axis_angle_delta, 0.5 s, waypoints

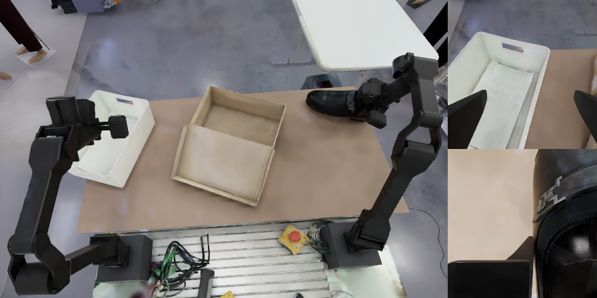R 418 -474 160, 14 32 -94, 95 -32 3, 3. L 348 384 287, 77 -2 -64, -2 -100 1, 86. Camera -116 34 902, 49 -1 -87, -6 -100 -2

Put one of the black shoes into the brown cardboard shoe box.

right position: 0.0 0.0 0.8; rotation: -0.29 -0.96 0.05 1.0; gripper: 0.0
left position: 0.0 0.0 0.0; gripper: 8.6
